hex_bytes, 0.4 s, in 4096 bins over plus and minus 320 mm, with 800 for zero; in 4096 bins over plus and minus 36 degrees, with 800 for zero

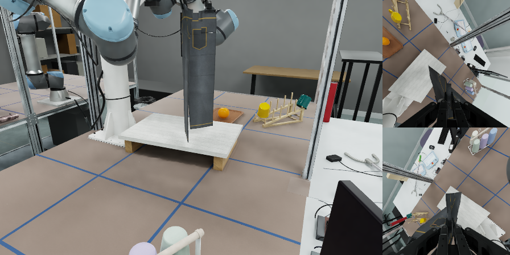R -29 -59 1075, 30 95 8, -92 31 -23, 12. L 72 -59 1197, 5 91 -40, 28 -40 -87, 12. Camera 603, 0 37 93, 100 -1 0

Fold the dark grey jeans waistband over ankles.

81480180F88D57214EFF97409458CE7185C3C1AFE8
